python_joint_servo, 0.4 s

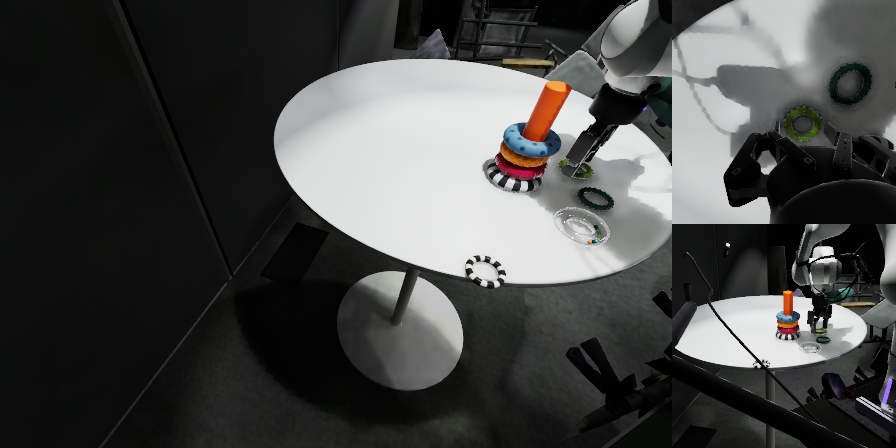R joints 4 34 -19 -119 22 150 -44, 558 -161 11, 1 0 -100, -24 97 0, 78. Camera 265 536 423, 62 -29 -73, -42 -91 1
arm.servo_j([0.072, 0.593, -0.338, -2.073, 0.381, 2.616, -0.761])
arm.gripper.move(0.078)

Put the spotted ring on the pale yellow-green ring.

arm.servo_j([0.175, 0.324, -0.442, -2.196, 0.231, 2.507, -0.685])
